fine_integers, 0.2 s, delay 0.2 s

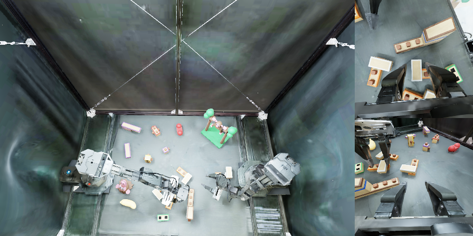R -25 -162 67, 39 84 -39, 91 -42 -1, 45. L -105 -15 58, -19 -48 -86, -94 34 1, 46. Camera -223 8 1241, 45 -1 -89, 1 -100 2
-2505,-16223,6737,-18702,-11832,-12307,4504,-10472,-1546,5799,15301,-21770,4084,4573

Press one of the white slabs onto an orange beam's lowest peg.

-2511,-16217,6752,-18698,-11820,-12300,4664,-10463,-1633,5924,15264,-21757,4120,4216
